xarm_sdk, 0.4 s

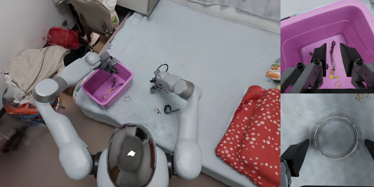R 621 -171 14, 16 6 -99, 39 -92 0, 85. L 665 146 236, 28 -41 -86, -84 -54 -2, 23. Camera -29 -13 1337, 42 -2 -91, 1 -100 2
right.set_servo_cartesian([620.6, -171.2, 14.4, 179.9, -9.7, 23.2])
right.set_gripper_position(737)
left.set_servo_cartesian([665.2, 146.1, 236.4, -178.6, -30.2, -58.3])
left.set_gripper_position(203)

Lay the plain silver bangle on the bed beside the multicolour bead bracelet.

right.set_servo_cartesian([622.8, -170.4, 9.3, 179.9, -9.9, 23.3])
right.set_gripper_position(745)
left.set_servo_cartesian([665.1, 146.2, 236.2, -178.6, -30.1, -58.3])
left.set_gripper_position(205)
